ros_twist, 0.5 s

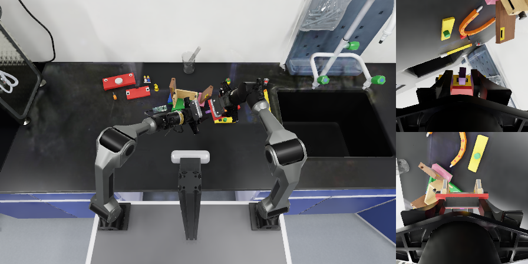R 406 -136 206, 36 30 -88, -85 -28 -44, 58. L 414 -61 143, 47 -77 -43, 86 28 42, 29. Camera -199 -12 1038, 50 -2 -87, -1 -100 2

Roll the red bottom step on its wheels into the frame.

right_twist: {linear: {x: 0.000, y: 0.000, z: 0.000}, angular: {x: 0.00, y: 0.00, z: 0.00}}
right_gripper: {position: 0.017}
left_twist: {linear: {x: 0.007, y: -0.016, z: -0.008}, angular: {x: 0.00, y: 0.00, z: 0.00}}
left_gripper: {position: 0.028}
